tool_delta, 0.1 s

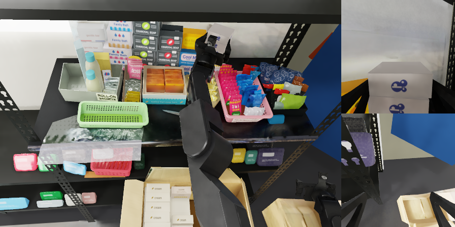R 674 974 420, 16 54 82, 99 -13 -10, 99. L 211 522 785, 38 -29 88, 92 0 -40, 84. Base. Camera 726, 5 78 62, 100 -6 0

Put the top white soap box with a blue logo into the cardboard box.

R498500498500497500500 L492498498500498500459 B500500500
